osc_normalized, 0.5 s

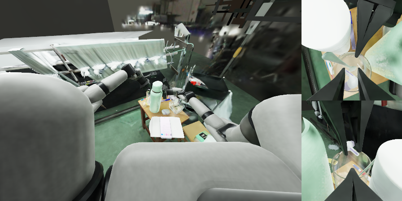R 577 8 130, 18 96 -21, 98 -18 2, 0. L 582 48 152, 9 -56 -83, -99 -15 0, 18. Base. Camera 63 57 556, 70 -2 -71, -1 -100 2

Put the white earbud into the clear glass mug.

[0.000, 0.000, 0.000, 0.000, 0.000, 0.000, 1.00, -0.010, 0.004, -0.092, 0.006, 0.013, -0.016, 0.69, 0.000, 0.000, 0.000]
